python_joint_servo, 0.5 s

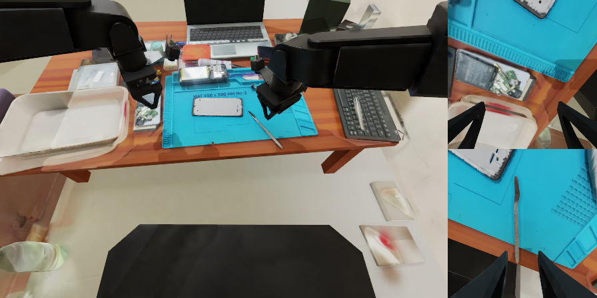R joints -77 27 101 -93 -89 -34 69, 564 -102 75, 1 1 -100, 55 -84 0, 35. L joints 84 -41 -104 82 82 -18 -72, 595 226 110, -1 1 -100, -87 -49 0, 85. Torso joints 320. Base. Camera 218 27 484, 50 0 -87, 0 -100 0
right.servo_j([-1.347, 0.478, 1.764, -1.627, -1.545, -0.593, 1.212])
right.gripper.move(0.035)
left.servo_j([1.474, -0.708, -1.819, 1.427, 1.437, -0.306, -1.248])
left.gripper.move(0.085)
torso.move(0.320)
base.move(0.000, 0.000, 0.000)

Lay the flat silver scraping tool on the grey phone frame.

right.servo_j([-1.325, 0.452, 1.790, -1.588, -1.558, -0.592, 1.181])
left.servo_j([1.512, -0.757, -1.868, 1.451, 1.469, -0.279, -1.229])
left.gripper.move(0.087)
